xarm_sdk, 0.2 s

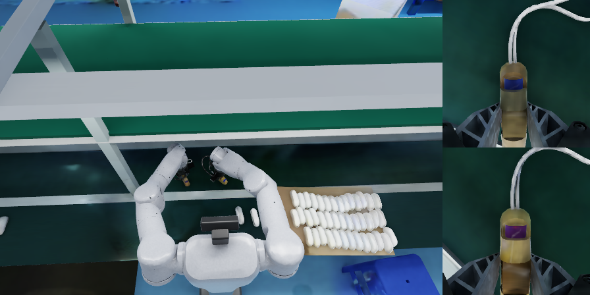R 523 -17 34, 9 2 -100, 75 -66 5, 22. L 529 187 36, 2 0 -100, 43 -90 1, 21. Camera -173 9 1390, 55 -3 -83, -4 -100 0
right.set_servo_cartesian([522.7, -16.6, 34.1, 177.2, -4.2, 48.6])
right.set_gripper_position(227)
left.set_servo_cartesian([529.0, 186.9, 35.8, 179.6, -0.8, 25.2])
left.set_gripper_position(220)

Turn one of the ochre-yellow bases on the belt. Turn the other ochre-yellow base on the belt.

right.set_servo_cartesian([520.4, -11.4, 32.3, 178.6, -4.9, 39.4])
right.set_gripper_position(123)
left.set_servo_cartesian([531.2, 193.1, 35.7, 179.8, -1.4, 16.7])
left.set_gripper_position(108)
